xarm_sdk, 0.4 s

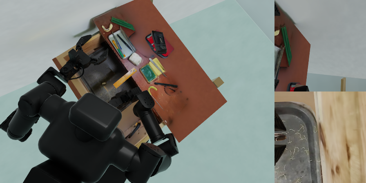R 120 34 23, -43 26 -86, 52 85 0, 27. L 376 238 297, 95 -14 -28, -14 -99 -1, 108. Camera 159 -119 1539, 7 5 -100, 52 -85 0
right.set_servo_cartesian([119.7, 33.8, 22.9, 180.0, -30.3, 148.5])
right.set_gripper_position(212)
left.set_servo_cartesian([375.7, 237.5, 297.4, -178.6, -73.9, -9.6])
left.set_gripper_position(850)

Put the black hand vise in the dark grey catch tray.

right.set_servo_cartesian([112.3, 2.0, 66.9, 179.5, -28.7, 153.6])
right.set_gripper_position(269)
